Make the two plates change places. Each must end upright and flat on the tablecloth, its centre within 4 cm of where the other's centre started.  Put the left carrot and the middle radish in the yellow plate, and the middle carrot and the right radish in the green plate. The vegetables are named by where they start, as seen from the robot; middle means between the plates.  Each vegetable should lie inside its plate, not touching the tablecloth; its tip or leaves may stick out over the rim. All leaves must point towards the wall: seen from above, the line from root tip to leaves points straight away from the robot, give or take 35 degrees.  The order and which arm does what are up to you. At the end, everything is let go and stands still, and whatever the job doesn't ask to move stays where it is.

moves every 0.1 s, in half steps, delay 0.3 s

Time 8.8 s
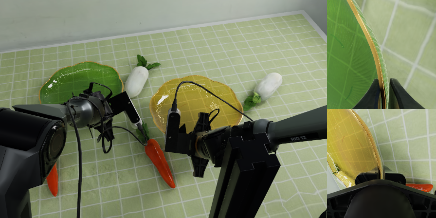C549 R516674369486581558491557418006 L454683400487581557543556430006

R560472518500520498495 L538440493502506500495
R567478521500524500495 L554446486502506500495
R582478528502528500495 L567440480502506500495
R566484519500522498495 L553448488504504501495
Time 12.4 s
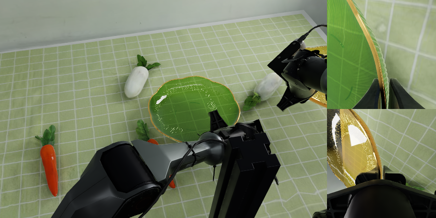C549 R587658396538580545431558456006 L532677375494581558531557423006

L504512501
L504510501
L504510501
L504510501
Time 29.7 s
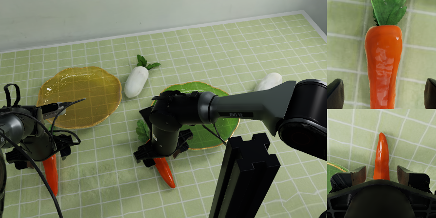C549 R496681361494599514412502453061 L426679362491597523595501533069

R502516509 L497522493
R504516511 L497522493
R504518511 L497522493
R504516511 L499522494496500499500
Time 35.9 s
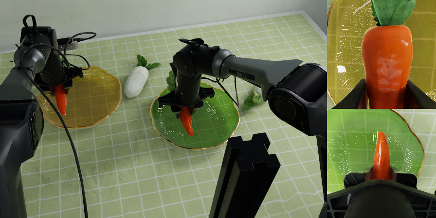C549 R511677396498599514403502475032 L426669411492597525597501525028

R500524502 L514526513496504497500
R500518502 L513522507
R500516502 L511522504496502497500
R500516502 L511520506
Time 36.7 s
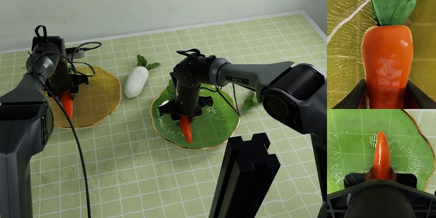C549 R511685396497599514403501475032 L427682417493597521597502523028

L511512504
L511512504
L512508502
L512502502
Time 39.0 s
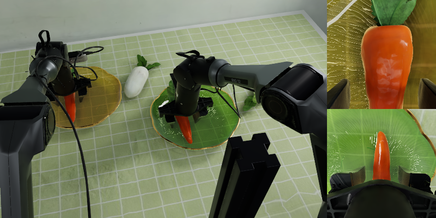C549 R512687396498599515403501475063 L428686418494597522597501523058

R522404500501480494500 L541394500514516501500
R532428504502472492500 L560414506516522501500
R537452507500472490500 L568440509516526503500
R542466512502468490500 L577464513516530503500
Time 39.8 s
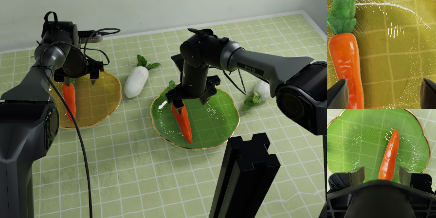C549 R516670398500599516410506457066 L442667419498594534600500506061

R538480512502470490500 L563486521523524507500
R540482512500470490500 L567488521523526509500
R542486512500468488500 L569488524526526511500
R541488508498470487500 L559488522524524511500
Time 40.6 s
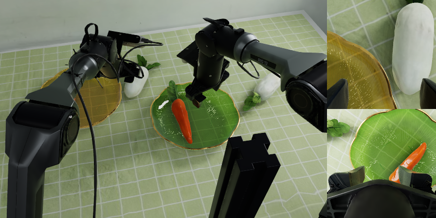C549 R526667403504598518430515430066 L466667425506585552597506478061

R546492513499462485500 L524544525511510508500
R554492517499456484500 L509536518505506507500
R556492517497454483500 L500522510503502505500
R555492519497454483500 L497504506
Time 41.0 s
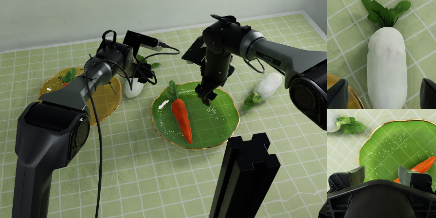C549 R532667406507598518447519417066 L477667429509578561593515467061

R553492519497454483500 L497492507
R553492519495454483500 L497494506
R551494518495454483500 L497494504
R553494519495454483500 L497494504
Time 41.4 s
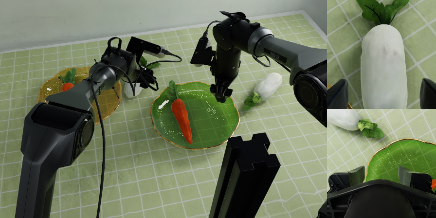C549 R539667409510598518468520407066 L478672430509578561592517466061

R553494521495454483500 L497494504
R553496523495454483500 L497494504
R553496523493454482500 L497494506
R550498524493454482500 L497496504
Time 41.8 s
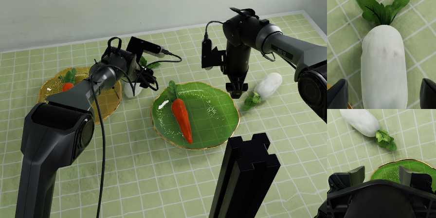C549 R548666413514597519499520402066 L478672430509578562592517466061

R550498524493454482500 L498496502
R551500522493454482500 L500496502
R552500524493454482500
R552500524491454482500
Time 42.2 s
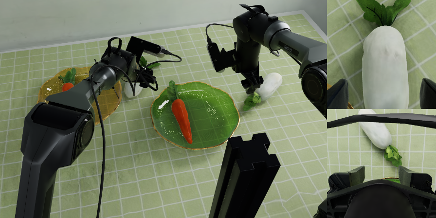C549 R556666416518596520526515405066 L477671431508578562592517466061

R550500524491456484500
R535500517494468489500
R532502514494474489500
R530504514496478491500
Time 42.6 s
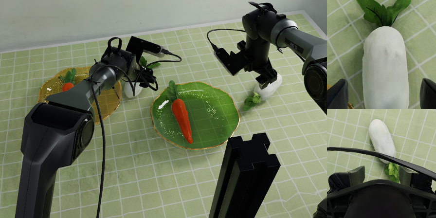C549 R564666420521595521550508414066 L477671431508578562592518466061

R530504514496478491500
R526502511495482493500
R521504508497486495500
R517508507497490495500
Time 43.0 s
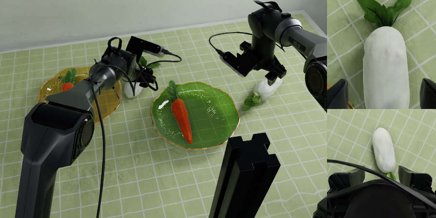C549 R568666422523595522562503422066 L477671431508578562592518466061

R515512507497490495500
R515516505497492495500
R515512505498492498500
R514508503
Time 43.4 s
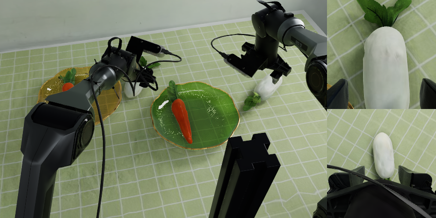C549 R571667424524595522569499428066 L477671431508578562592518466061

R511508498
R507506495
R507506495
R507506495
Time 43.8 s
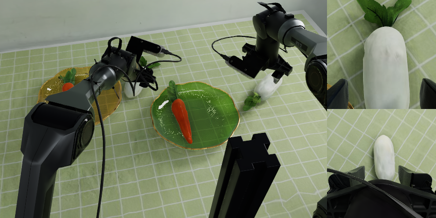C549 R572669426524594523572499430066 L477671431508578562592518466061

R507506495
R507506495
R507506495
R505504495
R503504494
R501502496
hold
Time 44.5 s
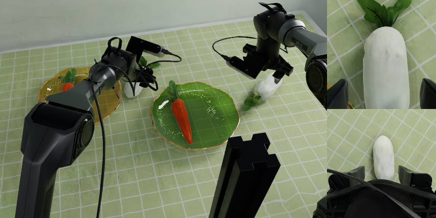C549 R573669426524594523572499431066 L477671431508578562592518466061

hold
hold
R506518503500500500524 L502512511500500500527
R509534508500502500524 L504524521500498500527
R512550512500502500511 L506538530500496500513
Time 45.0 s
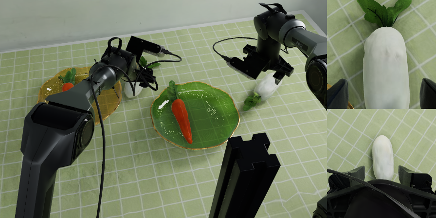C549 R573669425524594523572498431066 L477671431508578562592518466061

R513552515 L506548530
R514546513 L505548525
R512536512 L502542521496496501500
R508528510 L501536515496496501500
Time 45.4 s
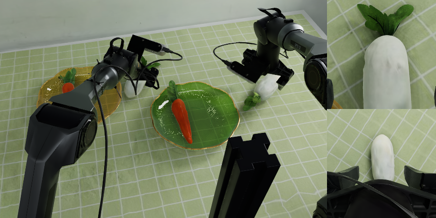C549 R574675426524595522572498431089 L478673435508576564593518467087

R506522509 L500534510494496501500
R507520507 L498532508493498503500
R505514505 L497528504493498503500
R505514505 L498526502493498503500
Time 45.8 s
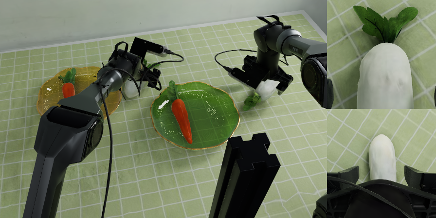C549 R576681428524595522572497431089 L479678439507576565593518469087

R505514505 L497528504
R505516507 L499528504
R505512505500500500500 L498526502
R504506503 L496524497
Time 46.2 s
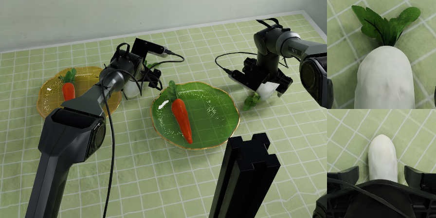C549 R577684429524595522572498431089 L480680440507576564594518469087

L497520495
L497516495
L497516495
L497516495
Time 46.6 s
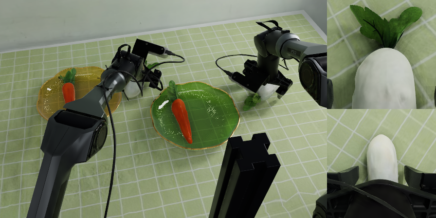C549 R577686429524595521572497431089 L480681441506576564594518470087

L497518495
L497518495
L497518493
L497518493
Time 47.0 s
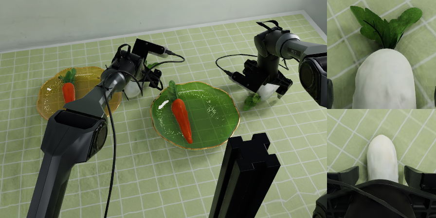C549 R578686429524595522572498431089 L480681442506576564594518470087

L497518493
L497518493
L495518495
L495518493
L497516495
L497514495
L497512495
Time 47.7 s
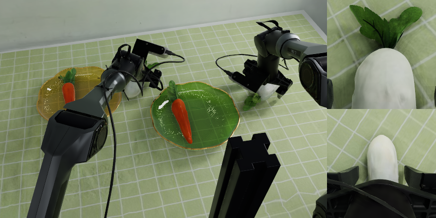C549 R578686429524595522572498431089 L480681441506577564594518470087

L497512495
L497512495
L497512495
L497512495
L497512495
L496512497
L498510498
L498506500
hold
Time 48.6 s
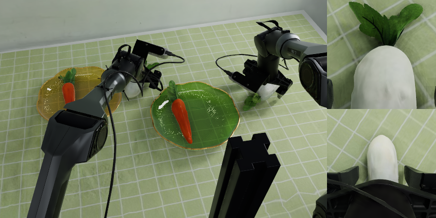C549 R578686429524595522572498431089 L480682441506577563594518470087

hold
hold
R500500500500500500495 L500498502502500500495
R500500500500500500495 L500498502502500500495
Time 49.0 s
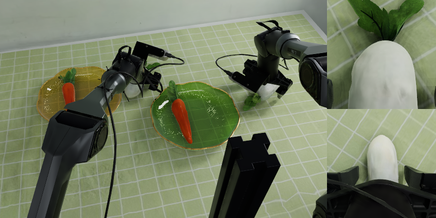C549 R578686429524595522572498431089 L479683441505578562594518469087

R500500500500500500495 L500498500500500500495
R500500500500500500495 L500498500500500498495
R500500500500500500495 L500498500500500498495
R500500500500500500495 L500500500500500500495
R500500500500500500495 L500498502502500500495
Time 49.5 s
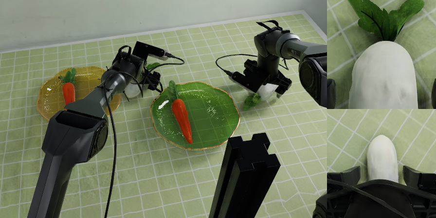C549 R578686429524595522572498431083 L479683441505578562593518469081

R500500500500500500495 L500498502502500500495
R500500500500500500495 L500498500500500498495
R500500500500500500495 L500498500500500498495
R500500500500500500495 L500498500500500500495
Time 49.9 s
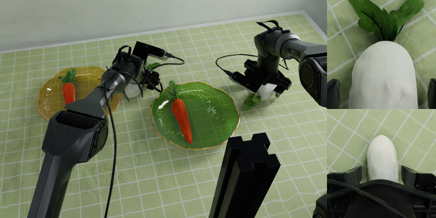C549 R578686429524595522572498431076 L479683441505578562593518469075

R500500500500500500495 L500498502502500500495
R500500500500500500495 L500500502502500500495
R500500500500500500495 L500498500500500498495
R500500500500500500495 L500498500500500498495
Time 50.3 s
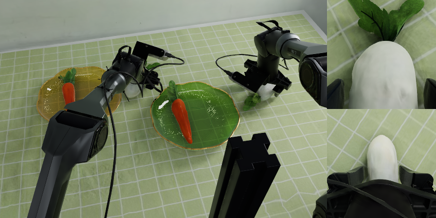C549 R578686429524595522572498431068 L479683441505578562593518469067

R500500500500500500495 L500498500500500500495
R500500500500500500495 L500498502502500500495
R500500500500500500495 L500498502502500500495
R500500500500500500495 L500498500500500498495
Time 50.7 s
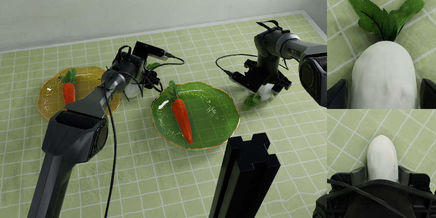C549 R578686429524595522572498431060 L479683441505578562593518469060

R500500500500500500495 L500498500500500498495
R500500500500500500495 L500500500500500498495
R500500500500500500495 L500498502502500500495
R500500500500500500495 L500498502502500500495
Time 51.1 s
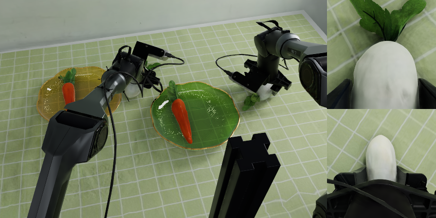C549 R578686429524595522572498431053 L479683441505578562593518469053

R500500500500500500495 L500498502500500500495
R500500500500500500495 L500498500500500498495
R500500500500500500495 L500498500500500498495
R500500500500500500495 L500498500502500500507
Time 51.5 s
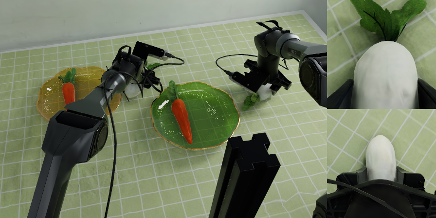C549 R578686429524595522572498431048 L479683441505578562593518469048

R498474498500502500507 L499476496
R497446495502506502500 L502452490498500500500
R484412489505516505500 L486420479498494498500
R471386482508524510500 L473392470498488498500
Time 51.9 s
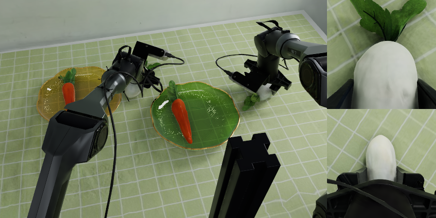C549 R578686429524595522572498431048 L479683441505578562593518469047

R461404478509532514500 L456400465501478494500
R456430475509534518500 L438426461502470492500
R458456475507530516500 L434456463499470494500
R458468475507532518500 L421480464499466496500
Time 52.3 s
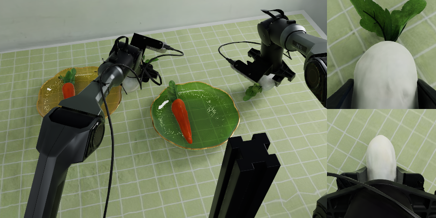C549 R578676429525594523568500427048 L478675438503579561594518471047

R456472475509534518500 L417486464501464494500
R461478478507530516500 L428488470503468494500
R462484476505530517500 L430494474505468493500
R460486474503532517500 L428500474507468493500
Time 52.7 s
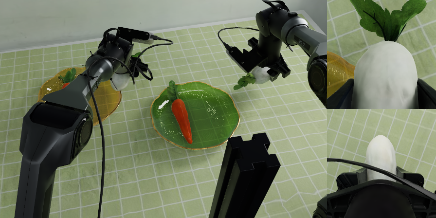C549 R572666426522594524551510415048 L467666430495580559598515488047

R462488474501530516500 L434502475509470494500
R461488472501534516500 L439520478509474496500
R459488472503536517500 L445538481509476496500
R464490475501530515500 L458536486509482496500
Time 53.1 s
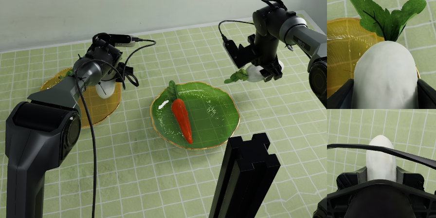C549 R568664424519595525535517408048 L455667424485581557599513507047

R460490474501534516500 L473544493507488497500
R457492471500540518500 L486548499507494497500
R451492468502546523500 L493546503505498497500
R448494465502546523500 L496548501
